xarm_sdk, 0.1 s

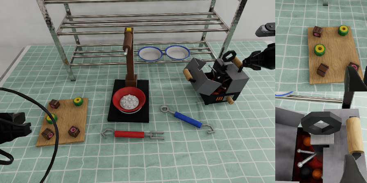R 439 -345 189, 71 10 -70, 13 -99 -1, 30. L 228 292 215, 79 0 -61, 0 -100 0, 14. Camera 0 29 528, 69 -2 -72, -3 -100 -1
right.set_servo_cartesian([439.4, -345.2, 189.3, -179.1, -45.4, 6.9])
right.set_gripper_position(257)
left.set_servo_cartesian([228.2, 292.4, 214.6, 180.0, -52.5, 0.1])
left.set_gripper_position(121)

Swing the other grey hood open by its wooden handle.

right.set_servo_cartesian([441.9, -344.4, 187.8, -179.2, -45.4, 6.9])
right.set_gripper_position(262)
left.set_servo_cartesian([228.2, 292.4, 214.7, 179.9, -52.5, 0.2])
left.set_gripper_position(119)
